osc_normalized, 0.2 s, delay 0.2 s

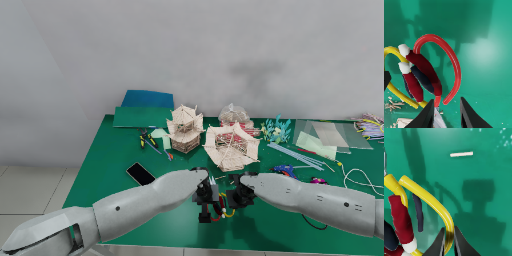R 479 -121 83, 4 9 -99, 10 -99 -9, 10. L 481 -10 120, 4 -21 -98, 6 98 -21, 28. Base. Camera 159 59 909, 69 0 -73, 0 -100 0

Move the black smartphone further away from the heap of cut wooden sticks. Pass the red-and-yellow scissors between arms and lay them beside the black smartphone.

[0.000, 0.000, 0.000, 0.000, 0.000, 0.000, 1.00, -0.011, 0.009, -0.039, -0.003, -0.011, 0.073, 0.38, 0.000, 0.000, 0.000]
